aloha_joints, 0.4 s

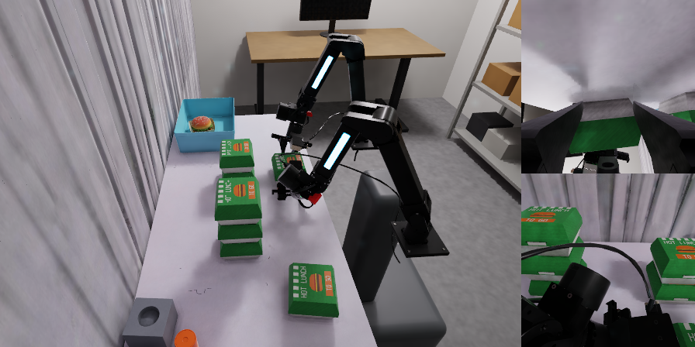R joints -11 105 37 -8 -25 -98, 297 -233 35, 29 37 -88, -95 4 -30, 27. L joints -30 124 50 15 35 50, 303 -35 25, 10 -72 -68, 99 4 10, 59. Camera 473 818 794, -5 -78 -62, -100 7 0
[-0.523, 2.162, 0.871, 0.263, 0.607, 0.879, 0.71, -0.199, 1.836, 0.639, -0.141, -0.432, -1.713, 0.33]

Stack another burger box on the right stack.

[-0.562, 2.169, 0.896, 0.319, 0.638, 0.841, 0.72, -0.165, 1.928, 0.633, -0.058, -0.705, -1.654, 0.12]
